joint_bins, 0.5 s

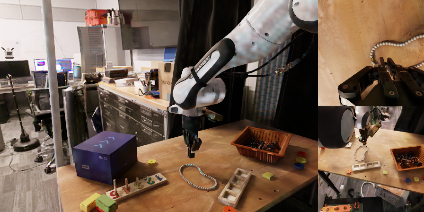R joints -11 22 -2 -112 2 133 -76, 599 -138 67, -1 0 -100, -88 48 1, 8. Camera 128 478 466, 70 -67 -25, -69 -72 -3

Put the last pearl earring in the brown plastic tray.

113 119 119 125 130 121 104 1
